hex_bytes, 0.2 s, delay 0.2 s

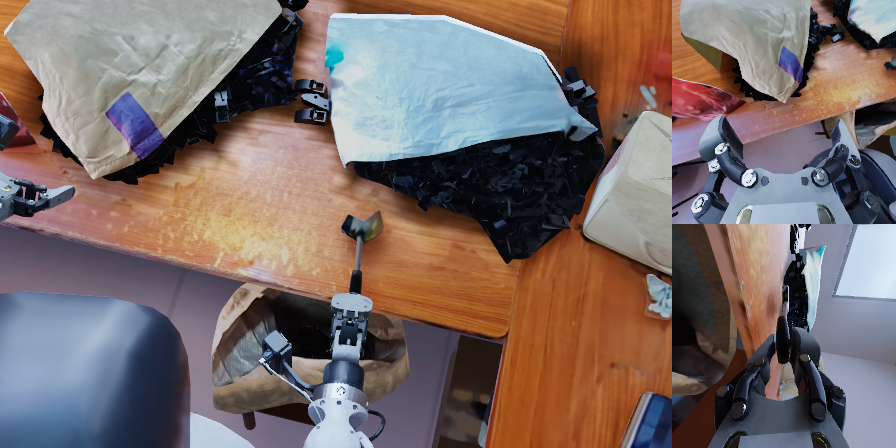R 24 1310 430, 11 22 97, 3 -98 22, 18. L -411 1156 573, 40 58 70, 87 -2 -49, 126. Camera 1364, 0 92 39, 100 0 0

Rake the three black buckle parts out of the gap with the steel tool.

91188D875891825801FFF800800800800800800000
